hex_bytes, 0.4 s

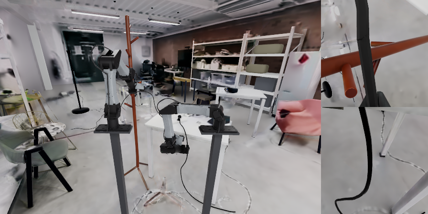R 184 708 978, 54 43 72, 84 -20 -51, 94. L -224 294 1190, 7 70 71, 12 70 -70, 4. Camera 1407, 0 34 94, 100 0 0

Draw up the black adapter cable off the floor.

7958468027A08537D807B8007FC7FC80480B806FFF
